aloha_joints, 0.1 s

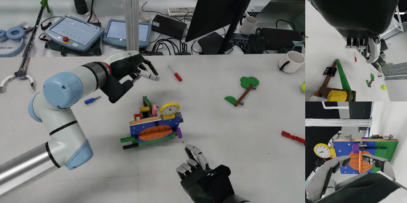R joints 6 -89 129 -71 68 -98, 408 -177 135, 92 39 2, 2 2 -100, 27, tips 25 109 203, 29 148 205, 11 102 144, -14 105 142, -31 108 141. L joints -37 -134 -87 -136 281 -144, 646 -81 236, -13 -87 -48, 91 8 -40, 25, tips -29 101 210, -31 139 211, -15 98 148, 10 103 143, 26 109 141. Camera 189 -13 804, 52 -6 -85, -5 -100 4
[-0.642, -2.336, -1.517, -2.370, 4.908, -2.518, 0.26, -0.029, 0.101, 0.210, -0.031, 0.139, 0.211, -0.015, 0.098, 0.148, 0.010, 0.103, 0.143, 0.026, 0.109, 0.141, 0.111, -1.561, 2.246, -1.242, 1.188, -1.702, 0.29, 0.025, 0.109, 0.203, 0.029, 0.148, 0.205, 0.011, 0.102, 0.144, -0.014, 0.105, 0.142, -0.031, 0.108, 0.141]

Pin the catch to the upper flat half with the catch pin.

[-0.619, -2.251, -1.545, -2.358, 5.018, -2.506, 0.32, -0.029, 0.101, 0.209, -0.031, 0.139, 0.211, -0.015, 0.098, 0.148, 0.010, 0.103, 0.143, 0.026, 0.109, 0.140, 0.111, -1.561, 2.246, -1.242, 1.188, -1.702, 0.34, 0.025, 0.110, 0.203, 0.029, 0.148, 0.205, 0.011, 0.102, 0.144, -0.014, 0.105, 0.142, -0.031, 0.108, 0.141]
